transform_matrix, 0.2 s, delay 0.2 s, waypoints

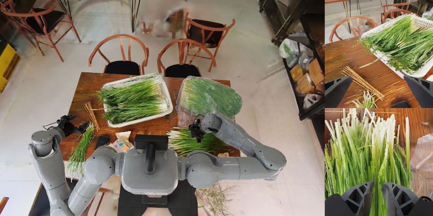R 271 -229 76, 2 35 -94, 100 -2 1, 17. L 259 416 252, 76 -28 -59, -37 -93 -3, 79. Camera -148 -41 1213, 47 1 -88, 6 -100 2
right matrix: 0.012 1.000 0.017 0.271 0.937 -0.017 0.348 -0.229 0.349 0.012 -0.937 0.076; gripper: 0.017
left matrix: 0.536 -0.368 0.760 0.259 -0.237 -0.929 -0.283 0.416 0.810 -0.029 -0.585 0.252; gripper: 0.079

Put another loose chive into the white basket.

right matrix: 0.016 1.000 0.004 0.268 0.939 -0.016 0.344 -0.227 0.344 -0.002 -0.939 0.066; gripper: 0.003
